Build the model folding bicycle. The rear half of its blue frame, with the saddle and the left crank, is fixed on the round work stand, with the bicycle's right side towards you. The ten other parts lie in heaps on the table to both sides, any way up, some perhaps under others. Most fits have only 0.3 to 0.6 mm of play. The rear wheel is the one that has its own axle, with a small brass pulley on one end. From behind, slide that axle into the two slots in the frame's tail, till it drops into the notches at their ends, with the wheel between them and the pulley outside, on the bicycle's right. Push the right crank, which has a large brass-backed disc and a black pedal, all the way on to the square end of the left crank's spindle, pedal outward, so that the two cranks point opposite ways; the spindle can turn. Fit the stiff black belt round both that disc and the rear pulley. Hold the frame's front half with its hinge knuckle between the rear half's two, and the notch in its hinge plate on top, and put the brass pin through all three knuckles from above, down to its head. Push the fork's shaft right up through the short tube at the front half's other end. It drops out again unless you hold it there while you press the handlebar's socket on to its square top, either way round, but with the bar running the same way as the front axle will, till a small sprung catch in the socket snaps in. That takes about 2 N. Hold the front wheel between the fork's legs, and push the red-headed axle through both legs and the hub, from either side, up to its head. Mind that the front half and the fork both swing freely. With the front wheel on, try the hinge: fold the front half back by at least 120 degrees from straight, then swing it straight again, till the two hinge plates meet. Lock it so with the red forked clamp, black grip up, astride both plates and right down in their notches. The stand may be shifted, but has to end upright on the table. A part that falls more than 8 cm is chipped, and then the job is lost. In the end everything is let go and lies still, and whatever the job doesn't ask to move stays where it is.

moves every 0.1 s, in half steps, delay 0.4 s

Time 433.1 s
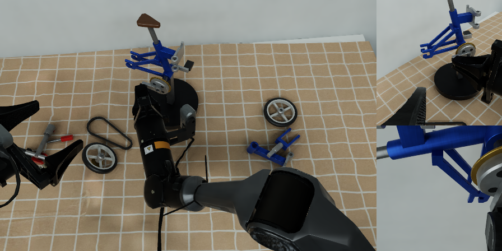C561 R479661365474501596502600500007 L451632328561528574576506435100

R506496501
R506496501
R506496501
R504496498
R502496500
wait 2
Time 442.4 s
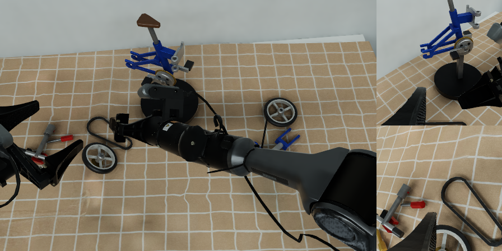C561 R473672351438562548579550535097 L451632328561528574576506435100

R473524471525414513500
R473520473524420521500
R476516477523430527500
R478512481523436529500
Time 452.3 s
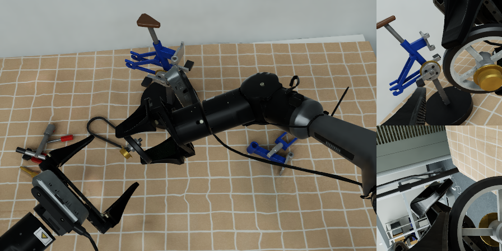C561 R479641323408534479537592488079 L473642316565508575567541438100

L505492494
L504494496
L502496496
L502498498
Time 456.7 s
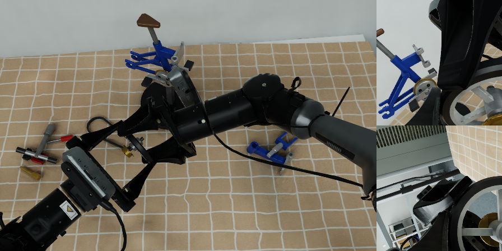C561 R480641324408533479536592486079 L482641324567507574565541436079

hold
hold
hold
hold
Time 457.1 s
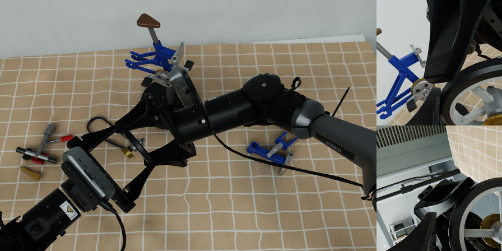C561 R480641324408533479536592486098 L483641324568507573565541435079

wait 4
R504500502 L492500517504494502490
R508500503 L486502533504492504490
R518496504 L474510568507484513490
R526494505 L463518596510478519490
R538490504505500494500 L450530619511470527490
R546486503511500489500 L439540628510464533490
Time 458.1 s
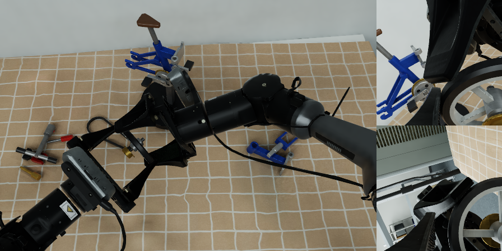C561 R480641324408533479536592485098 L482641324567507573565542436079

R550490500521504478500 L432546635510462537490
R553496498528506467500 L430550637512462540490
R556504504543514455500 L430552637511464542490
R561510513556522448500 L431552633509466541490
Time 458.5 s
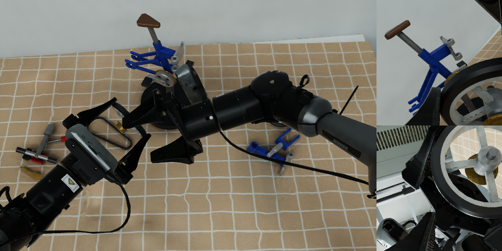C561 R483640326408533480536592486098 L477642339558508581567552447079

R570510522571528446500 L431550629507468541490
R577506527581530447500 L431548627507468541490
R586494536594530456500 L454542618508474539490
R592484545602526467500 L477538610508480535490
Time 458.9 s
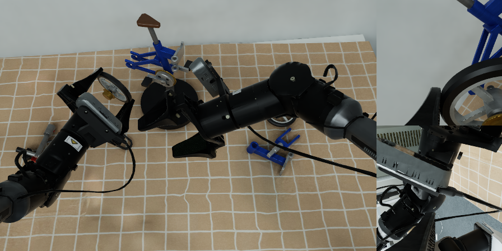C561 R492638325415551490552586500098 L467649361540511591562570465079

R592472545609514480500 L511528580507488527490
R588462540610504488500 L540520555506494521490
R585458532608494492500 L552512520503498512490
R584456526603490494500 L554508500499500506490
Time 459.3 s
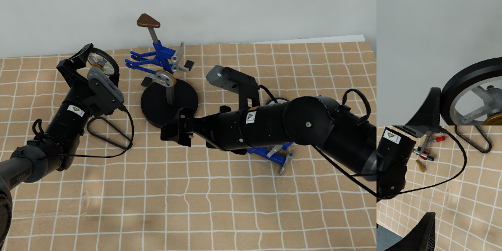C561 R505640327434570528575562523098 L458656382522512597549584479079

R582456521593490494500 L544506489
R579454517583488497500 L536506488
R566458507564482499500 L525506491
R555462498550478500500 L517506492
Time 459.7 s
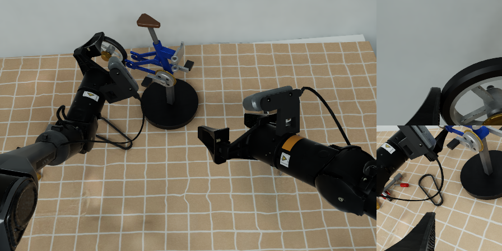C561 R520638332441550564581533548098 L462658390517509598540590484079

R540474488532474498500 L509504495
R530486483519474496500 L505504494
R518492484509478495500 L504504496
R510498485502482496500 L504502496
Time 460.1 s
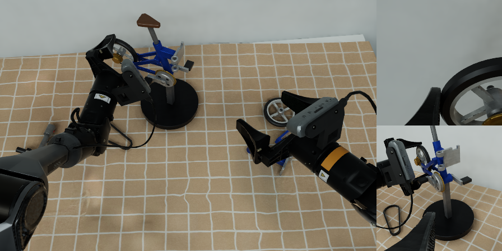C561 R536634337441523577580506559098 L467659389517510598540590484079

R499496488502486498500 L504502496
R495492491502490502500 L504502496
R491492493502492502500 L504500496
R493492495502494502500
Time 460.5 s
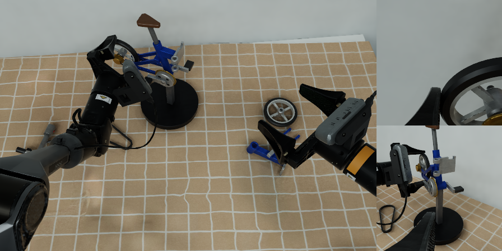C561 R543633337434517574574497567098 L468659389517510598540590484079

R492494497502494502500
R492492497502494502500
R492494497
R496498500
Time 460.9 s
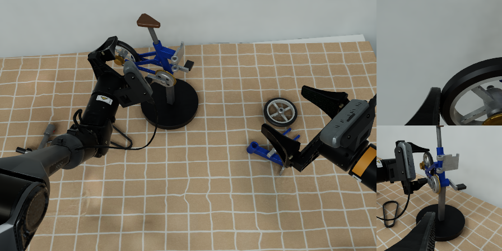C561 R543633336433517572572496569098 L468659388517511598540590483079

hold
hold
hold
hold
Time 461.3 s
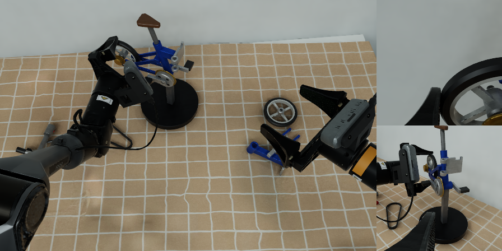C561 R543632336431516571571496570098 L468659388517511598540590483079

L502504500
L504508498500502496490
L504510498499502494490
L504512498499502492490
L504510498
L504508500
L504508500
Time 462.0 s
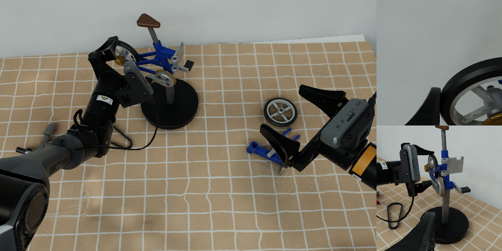C561 R542632336431516570571496571098 L468659388517511598540590483079

L504508500
L504508500
L504508500
L504508500
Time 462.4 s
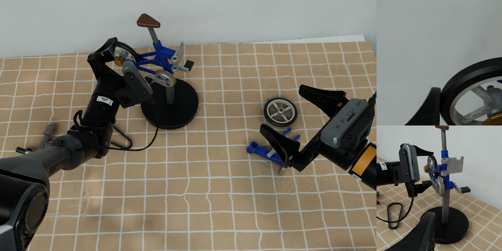C561 R542632336431516570571496571098 L468660388517511598543589482079

L502508500
L502504500
hold
hold
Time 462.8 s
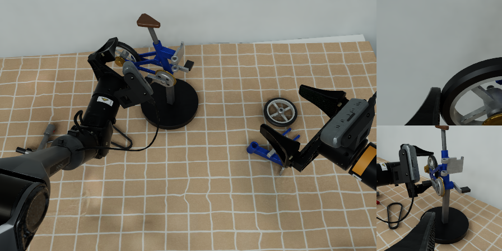C561 R542632336431516570571496571098 L469660388518511598543589483079

hold
L498500500498500500490
L494500499494500497490
L496500500
hold
L498496498
L500494498
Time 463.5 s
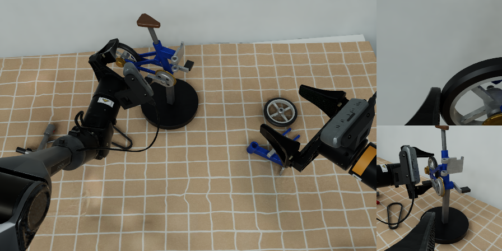C561 R542632336431516570571496571098 L469661388518511598543588482079

L500494498
L498492500
L500492498
L500492498
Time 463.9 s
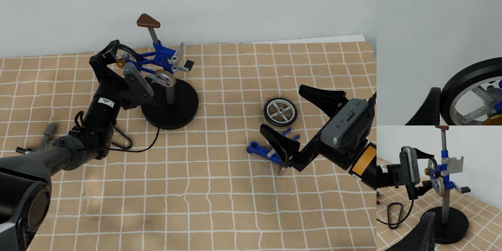C561 R542632336431516570571496571098 L469662387519512597544588480079

L500492498
L500492498
L500492498
L500494498
L500496500
L500498500
L502500498
hold
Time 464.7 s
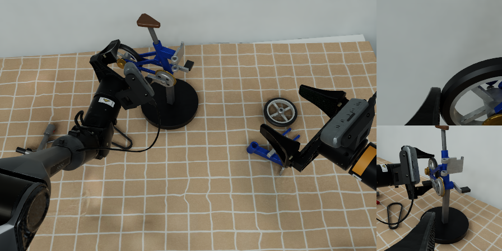C561 R542632336431516570571496571098 L470661387519513597544588480079

hold
hold
hold
hold
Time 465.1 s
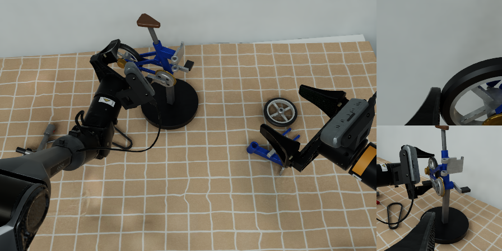C561 R542632336431516570571496571098 L470661387519513597544588480079

L502500498
L506500499
L511498495
L515498494
L511498495
L513500495
L513500493
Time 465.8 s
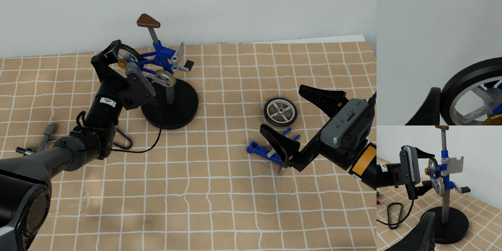C561 R542632336431516570571496571098 L471661387518513597544588480079

L511500495
L509500495
L506500497
hold
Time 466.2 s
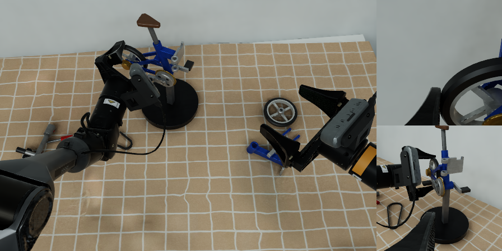C561 R542632336431516570571496571098 L473661386518513597544588480079

hold
hold
hold
L502502498504500502490
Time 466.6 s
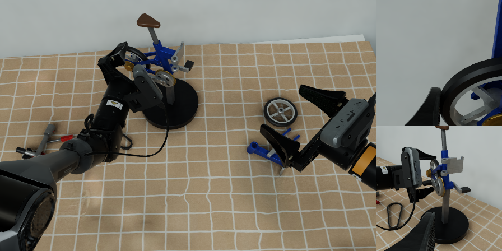C561 R542632336431516570571496571098 L474661385518514597544588479079

L502506500
L502510500503500506490
L502512500503500506490
L502512500
L502512500
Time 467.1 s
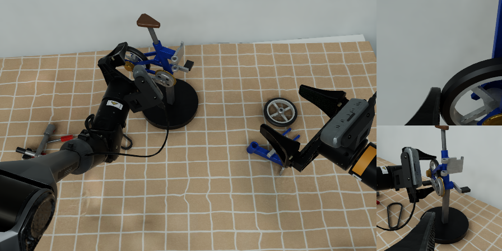C561 R542632336431516570571496571098 L474661385518513598543588480079

L502512500
L502514500
L502512500
L502512500
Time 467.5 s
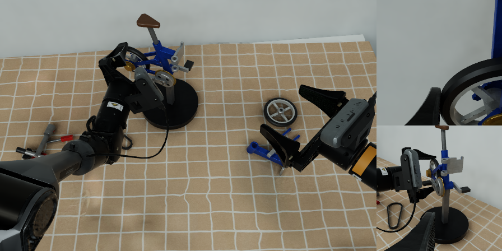C561 R542632336431516570571496571098 L474661385518511598541589483079

L500508500
L500506500
hold
hold
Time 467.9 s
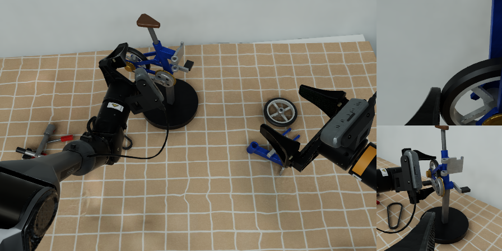C561 R542632336431516570571496571098 L474661385517511598541590483079

L500502500498500500521
L500502500498500500521
L500502500498500500518
hold
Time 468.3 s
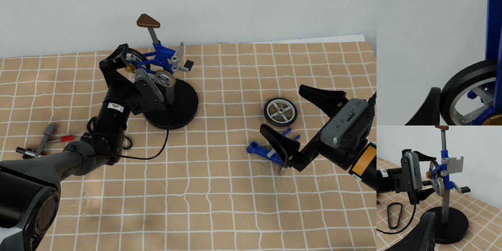C561 R542632336431516570571496571098 L474662385517511598541590483079

hold
hold
hold
hold
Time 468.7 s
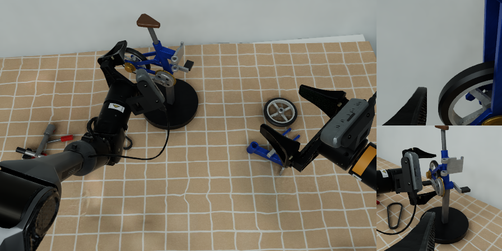C561 R542632336431516570571496571098 L474662385518511598541589482099

hold
hold
hold
hold
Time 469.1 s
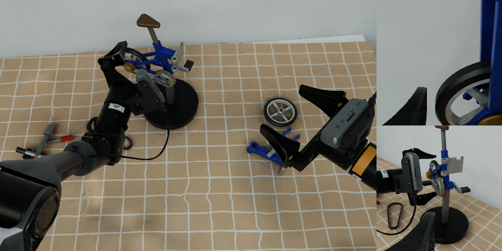C561 R542632336431516570571496571098 L474662385518512598541589481099

L500496498
L498494496
L498494486
L495494477
L494492465498500496500
L493488459499500492500
L488490460490500479460
L488494462483498470460
L487500468471496456474
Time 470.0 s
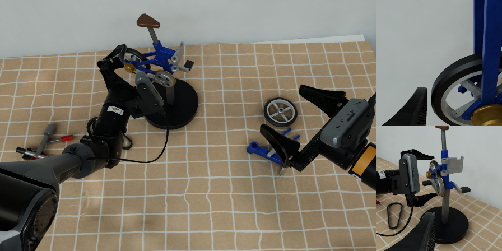C561 R542632336431516570571496571098 L474663383518514597540589480099

L489512473458494447493
L487520474449488438500
L485524474441482433500
L483526472437472430500
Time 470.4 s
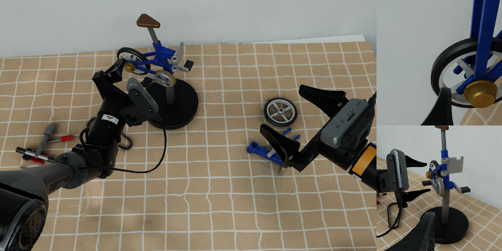C561 R542632336431516570571496571098 L472663376519519596550582474063

L483522472435466430500
L483520472437458434500
L481520472435452438500
L481522470436444442500
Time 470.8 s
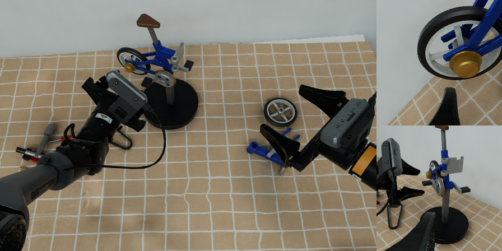C561 R542632336431516570571496571098 L471666372521539590576551460059

L481524470436438444500
L482524468437432451500
L482522468438430459500
L482526468441428469500
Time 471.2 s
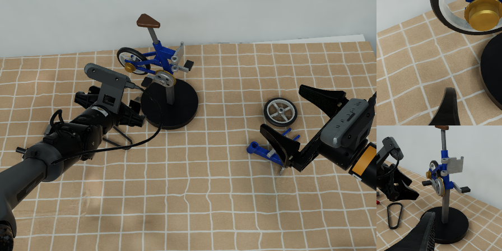C561 R542632336431516570571496571098 L468671367519563576595507470059

L482532468444428476500
L481532470449430484500
L483530470455432491500
L487528472460436495500
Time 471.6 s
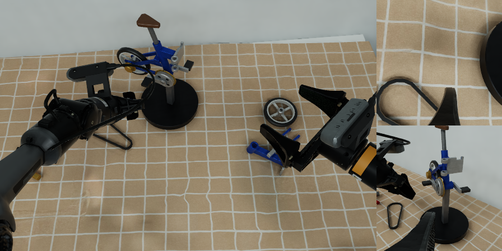C561 R542632336431516570571496571098 L466673362514581557597476510059

L487526474464438500500
L489522477470448503500
L488518479475454505500
L492514485483468506500
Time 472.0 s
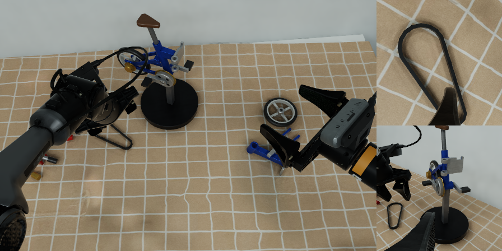C561 R542632336431516570571496571098 L463677358503593537581476554059

L493512489487476505500
L497508494493488505500
L499506494496496504500
L498506496
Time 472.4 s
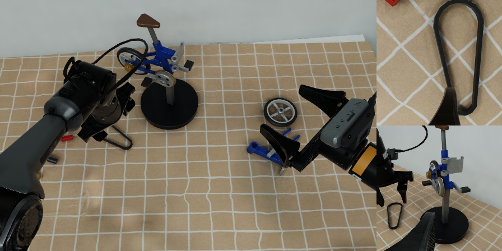C561 R542632336431516570571496571098 L462679355494597522561487578059

L498506498
L498506498
L500504498
hold
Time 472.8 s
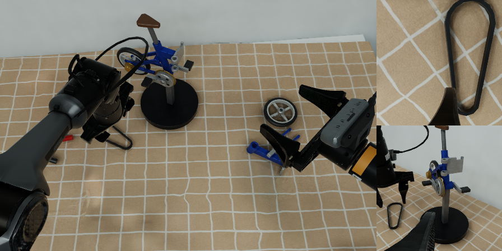C561 R542632336431516570571496571098 L461680354491598519555489583059

hold
hold
hold
hold
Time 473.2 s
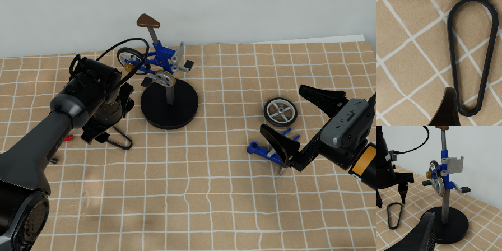C561 R542632336431516570571496571098 L461680354491598518556490583059

L494518503496498502500
L487534505494498501500
L488530503494498501500
L490532503494500501500
L489530505496498502500
L489530507496498502500
L491528507
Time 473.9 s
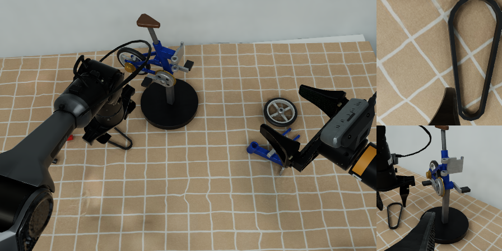C561 R542632336431516570571496571098 L461683354490598515556493583059

L491518507498498500500
L491514507
L491514507498498502500
L493516507
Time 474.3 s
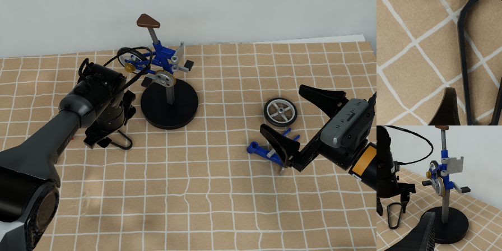C561 R542632336431516570571496571098 L460688354488599511556497583059

L493518507
L493514505
L493508505
L493502505
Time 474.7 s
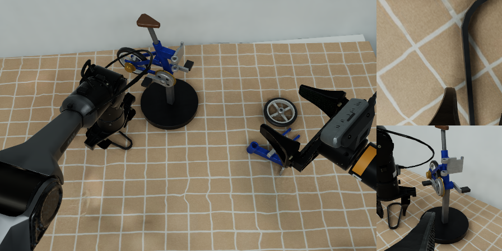C561 R542632336431516570571496571098 L460691354488599510555499583059

L494502503
L494502503
L493502505
L496502504
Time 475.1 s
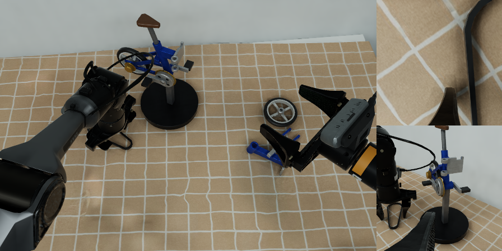C561 R542632336431516570571496571098 L459693354487599508555500583059

hold
hold
hold
hold
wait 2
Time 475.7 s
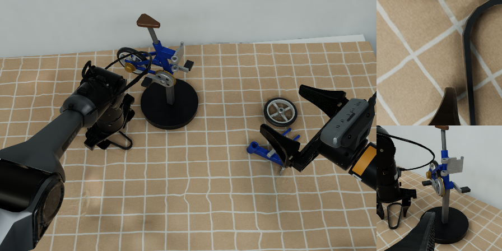C561 R542632336431516570571496571098 L459693355487599509555499583059

L500500500498500500460
L500500500498500500460
L500500500498500500460
L502500500500500500460
L502498502500500500460
L502500500500500500460
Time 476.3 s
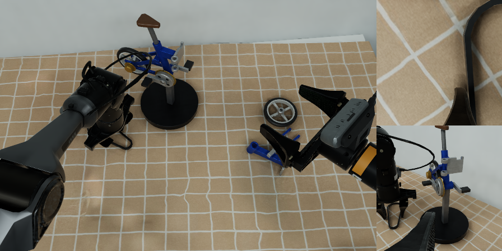C561 R542632336431516570571496571098 L459693355487599509555499584043

L502488500502500498490
L500478500
L500460500508502497490
L500440500513502495490
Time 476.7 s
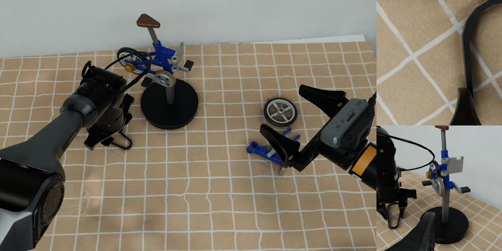C561 R542632336431516570571496571098 L459693355487599509555499584040

L502436498513502495490
L502446498511502495490
L500466496506500497490
L501482494
L501488494
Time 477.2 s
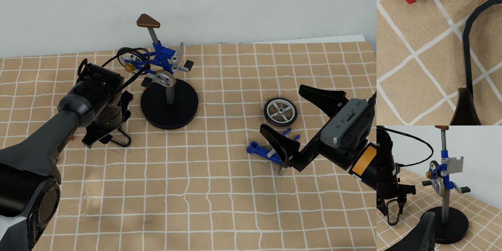C561 R542632336431516570571496571098 L459689355488598513556496583040

L502490496
L502488498
L502488498
L502490498
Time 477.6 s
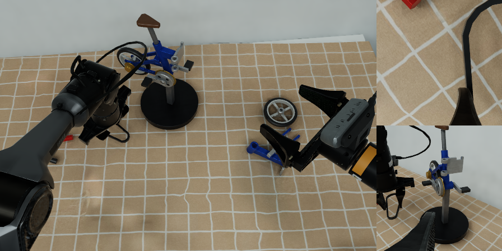C561 R542632336431516570571496571098 L459685355489598515556493583040

L500494498
hold
hold
hold
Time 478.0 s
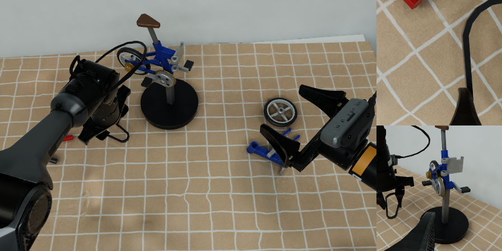C561 R542632336431516570571496571098 L458684355489598516556493583040

hold
L501502490500508502490
L502502478498514504490
L500502448495528506490
L497504423491540509490
L495504403491550509490
